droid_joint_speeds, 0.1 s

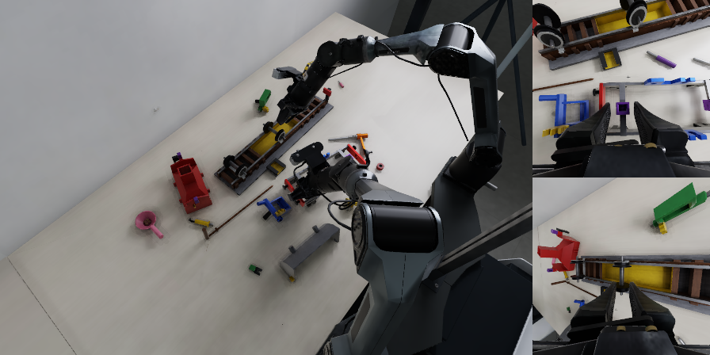R joints 14 126 -92 34 45 -1, 473 -98 90, 26 47 -84, -3 -87 -49, 23. L joints -51 113 -59 42 23 -71, 304 10 50, 48 -15 -87, -30 -95 0, 39. Camera 103 413 797, 34 -40 -85, -76 -65 0

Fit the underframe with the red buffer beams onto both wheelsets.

[0.00, 0.00, 0.00, 0.00, 0.00, 0.00, 0.77, 0.00, 0.00, -0.01, -0.01, 0.00, 0.01, 0.62]
